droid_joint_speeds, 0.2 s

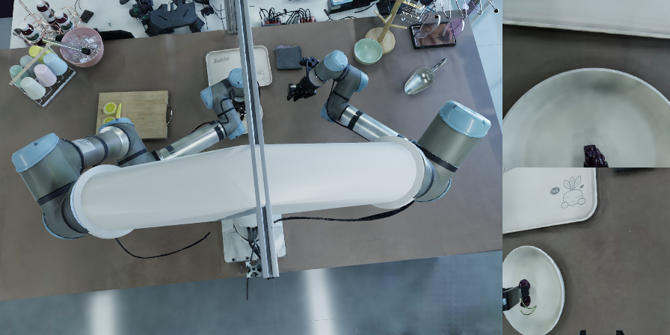R joints 50 -67 89 -50 136 70, 523 -233 152, 0 46 -89, -2 -89 -46, 31. L joints -34 -151 -61 -100 -114 -73, 528 -9 48, -1 0 -100, 13 -99 0, 12. Camera -192 6 1647, 27 -2 -96, -10 -99 -1

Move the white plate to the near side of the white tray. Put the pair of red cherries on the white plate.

[0.00, 0.01, -0.01, 0.00, 0.00, 0.00, 0.64, 0.01, -0.01, 0.08, -0.07, 0.01, -0.01, 1.00]
